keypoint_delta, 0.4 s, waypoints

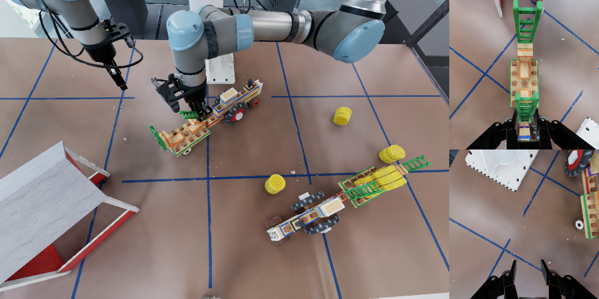R -352 529 510, 0 100 0, 54 0 -84, 55. L -68 555 394, 1 100 0, -65 0 76, 40. Camera 700, 4 90 42, 100 -5 0

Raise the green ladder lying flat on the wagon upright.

R500500500497500503501500496 L500501499510500489489500514
